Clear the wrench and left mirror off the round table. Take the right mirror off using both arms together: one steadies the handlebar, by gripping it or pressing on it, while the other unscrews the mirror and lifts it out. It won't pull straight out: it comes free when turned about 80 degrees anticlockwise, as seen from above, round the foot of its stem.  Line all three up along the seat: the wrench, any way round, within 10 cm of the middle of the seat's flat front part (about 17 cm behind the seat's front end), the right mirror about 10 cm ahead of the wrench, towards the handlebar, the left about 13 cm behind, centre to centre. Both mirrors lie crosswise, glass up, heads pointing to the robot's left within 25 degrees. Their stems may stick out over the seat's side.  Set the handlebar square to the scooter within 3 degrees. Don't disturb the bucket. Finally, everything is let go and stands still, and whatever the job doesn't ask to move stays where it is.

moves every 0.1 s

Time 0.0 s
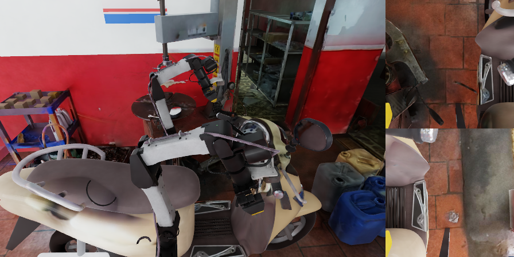C532 R547633361545589503507500400094 L531630541546589506513500401094

R503497506503503495500 L501500496502504500500
R506493512505506491500 L502500491504508501500
R510486522510510483491 L504500484508516502500
R510478528514515477491 L506500479511521502500
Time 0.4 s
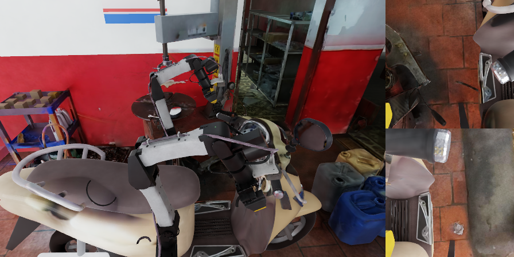C532 R551632366555583505504504400088 L532630537545589505504503400094

R508476531517518475490 L507500478513524502495
R508477530518520476494 L507499478514525502495
R509480527519522477491 L507498479515526502495
R510481524520523477493 L507497479515526502500
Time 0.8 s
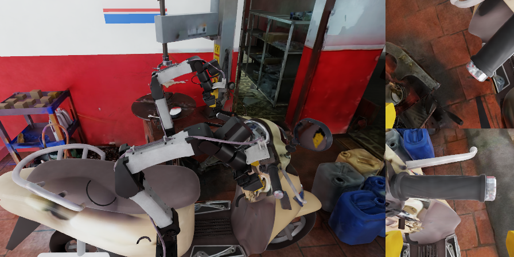C532 R557625379578561509496520402075 L534631529543590504478515404088

R510481521520524477491 L508495479515527501500
R510480518520525477494 L508493479515527500500
R510480516520526476491 L508494479515527500495
R510480513519526476494 L508494478515526500495
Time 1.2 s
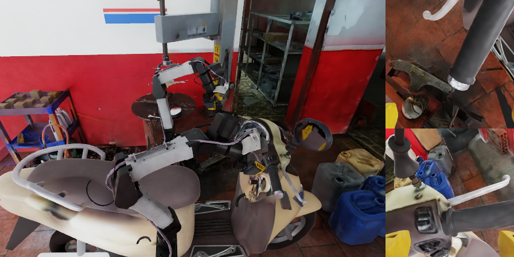C532 R562618392593536505489541410063 L536631521542591504453526416084

R510480511519526476491 L508494478515526500500
R511480510518526476494 L508494478514526500500
R512486512517525478491 L507494483512523500500
R511489513516525479494 L506494487511519499500
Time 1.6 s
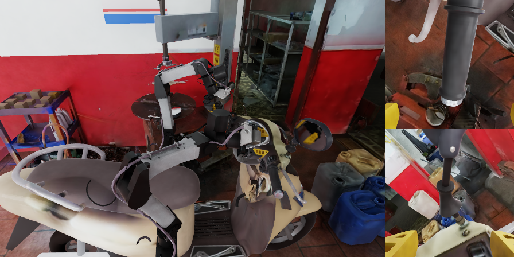C532 R568609401599505491490564424052 L539631513541591505433533433083

R507493508512522484494 L504494492507513499500
R504497504508518489500 L502494496505508498500
R501500498503513495500 L502494498503504498500
R499502496499508499500 L501494498502503498500
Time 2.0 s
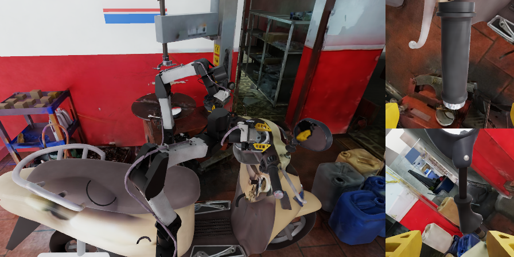C532 R570607404597493476489573433047 L539631512541591506429536440083

R498502496499505501500 L501494498501502498500
R498500498 L501494498501502498500
R498500499 L501495498
L501497499
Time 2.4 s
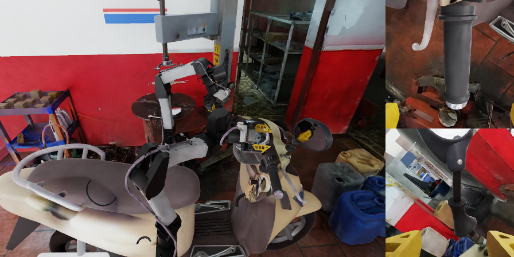C532 R570607403596493473487573433047 L539630512542590506429537441083

hold
hold
hold
hold
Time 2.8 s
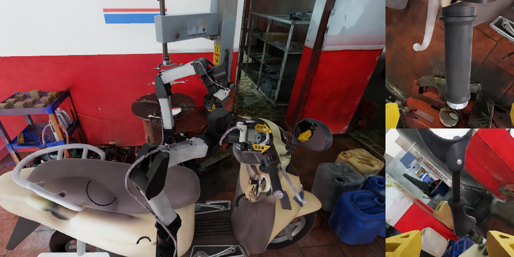C532 R569607403596493473486573433047 L540630512543590506428538441083

R514498495500500500495 L505513500500500500488
R528496489500500500495 L510526501500500500488
R533494487 L509533502500500502494
R532487489502497497495 L505533504500500503490
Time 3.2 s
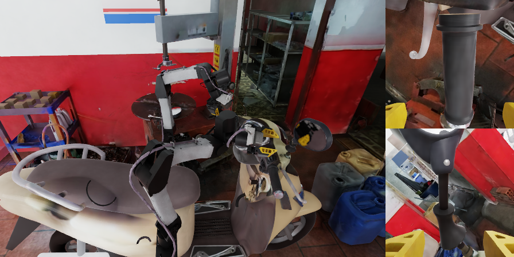C532 R577610399595495470481570431042 L543636511543590506428538442069

R527483492504496496495 L504526504499500501490
R525484494504496496500 L503523504499500501495
R522485495504496496500 L501519505
R519487496503496497500 L500516505
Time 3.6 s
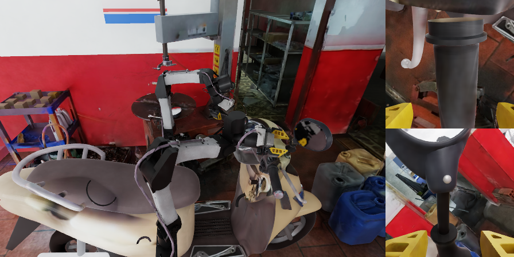C532 R584609397595495470482570431038 L546643511542590507427538443062

R515487496503496497500 L499514505
R513486497503496497500 L499512505499499500495
R512487497504497497500 L499510505498499499495
R512487497504497497500 L499510505
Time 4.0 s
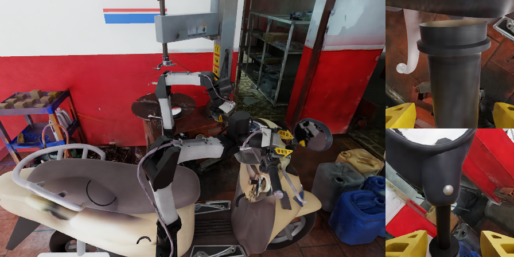C532 R587608396596495471483570431038 L547647511542590507427539444057

R512488497503498497500 L499510506
R510488497503498496500 L499510505
R508488498503498496500 L497507504
R505487498503498496500 L496505504
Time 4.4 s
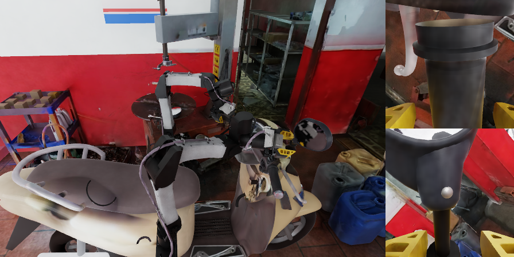C532 R589609396596495472483570431038 L548648511543590507427539444057

R504487497503498496500 L496504504
R504486497503499496500 L496504504
R504486497503499497500 L496504504
R502489498503499497500 L496503504
